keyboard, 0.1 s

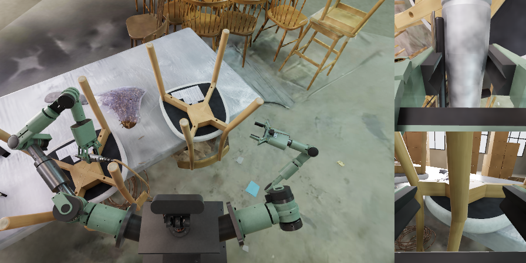R 333 992 600, -91 0 41, 41 -8 91, 75. L -492 969 408, 3 87 -49, 41 44 80, 38. Camera 1174, 2 86 50, 100 -2 0

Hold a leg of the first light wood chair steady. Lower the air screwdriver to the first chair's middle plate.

R> d1 L> a13 f6 s7 k1 q1 j2 x38
